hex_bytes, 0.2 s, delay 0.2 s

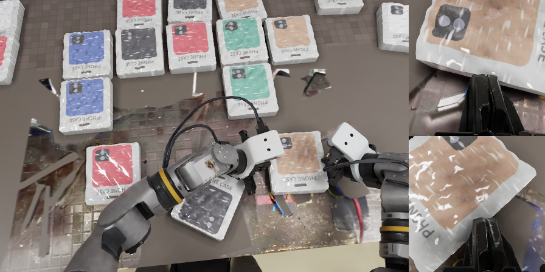R 248 648 204, -44 82 37, 65 1 76, 0. L 135 660 201, 71 68 18, 27 -3 -96, 0. Camera 680, 0 93 37, 100 0 0

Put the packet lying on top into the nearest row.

7C882B8197F88007FDFFF7C37F57FA807806804FFF
